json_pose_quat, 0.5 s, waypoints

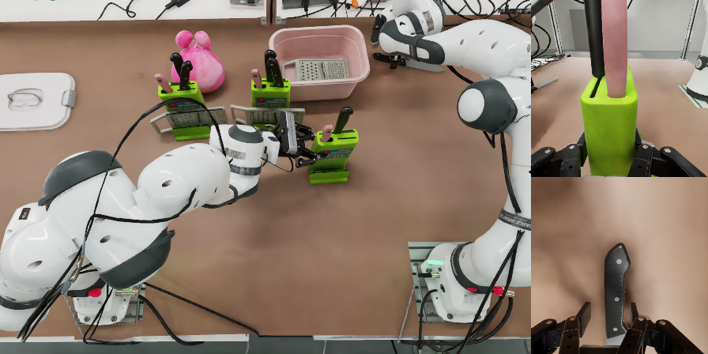R 770 -471 16, 2 -23 -97, 96 -28 9, 50. L 353 -140 136, 8 -94 -34, -100 -8 -2, 49. Camera -45 29 1035, 32 1 -95, -1 -100 -1
{"right": {"position": [0.770, -0.471, 0.016], "rotation": [0.099, 0.797, 0.592, -0.059], "gripper": 0.050}, "left": {"position": [0.353, -0.140, 0.136], "rotation": [0.385, 0.598, -0.560, 0.425], "gripper": 0.049}}

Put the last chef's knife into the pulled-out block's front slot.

{"right": {"position": [0.776, -0.470, 0.014], "rotation": [0.101, 0.798, 0.592, -0.056]}, "left": {"position": [0.349, -0.142, 0.135], "rotation": [0.390, 0.599, -0.559, 0.421], "gripper": 0.009}}
